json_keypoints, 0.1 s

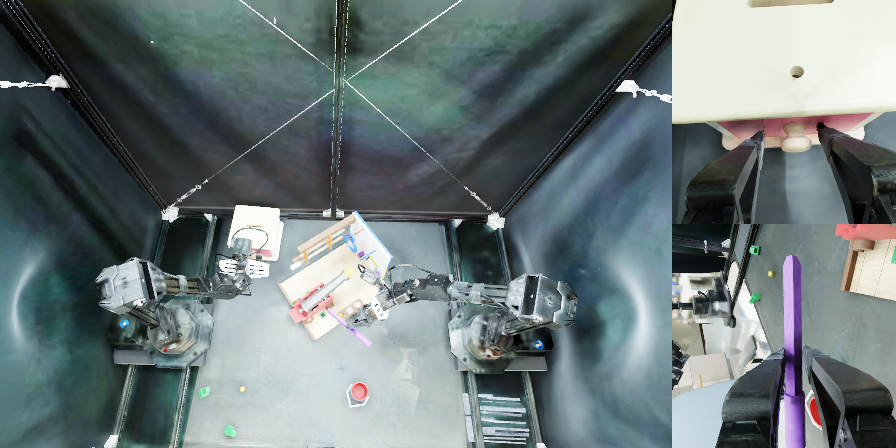R 10 -52 163, -34 82 -46, 39 -32 -86, 13. L 254 269 61, 77 -4 -64, -6 -100 -1, 40. Camera -209 9 1248, 44 -1 -90, 2 -100 2
{"right": {"points": [50.9, -150.8, 218.6, 3.7, -47.1, 177.6, 16.6, -57.6, 149.3]}, "left": {"points": [161.7, 274.0, 137.6, 251.9, 239.3, 60.3, 255.3, 299.5, 60.9]}}

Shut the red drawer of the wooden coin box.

{"right": {"points": [50.8, -150.9, 218.4, 6.1, -49.2, 172.1, 13.9, -55.6, 154.8]}, "left": {"points": [164.7, 269.8, 141.4, 255.2, 233.7, 65.0, 258.4, 294.4, 64.4]}}
